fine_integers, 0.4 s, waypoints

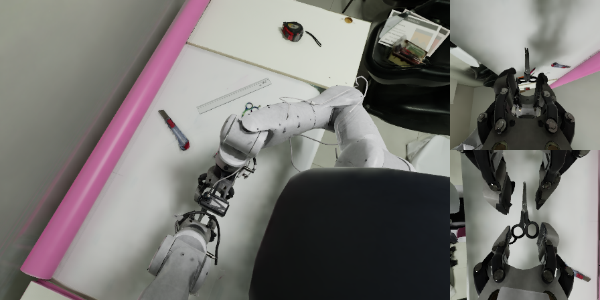R 321 -112 118, 16 63 -76, 99 -5 16, 56. L 318 -59 129, 12 -46 -88, 99 -4 16, 40. Camera 211 23 917, 15 -35 -92, -92 -39 0
32110,-11236,11768,-18660,-18868,-8459,5570,31840,-5899,12886,19772,18226,-3154,3971

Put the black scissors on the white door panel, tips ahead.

32058,-13003,11750,-18680,-18875,-8460,1524,31997,-1357,15275,19749,18191,-3128,4006
